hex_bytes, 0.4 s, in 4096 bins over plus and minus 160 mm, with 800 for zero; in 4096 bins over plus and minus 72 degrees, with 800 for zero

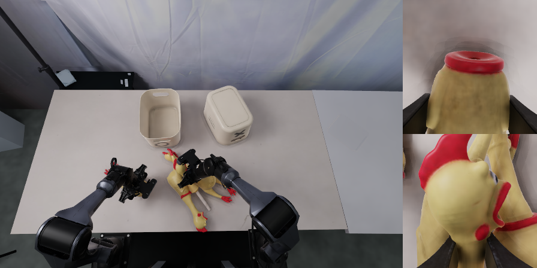R -41 893 186, -45 89 1, 68 34 65, 23. L -253 934 152, 0 100 -1, -46 -1 -89, 69. Camera 974, 2 92 39, 100 -2 0

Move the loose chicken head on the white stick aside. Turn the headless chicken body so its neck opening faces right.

8459454F37C98A8A70FF57C86CE7C080C7FF5CAB86
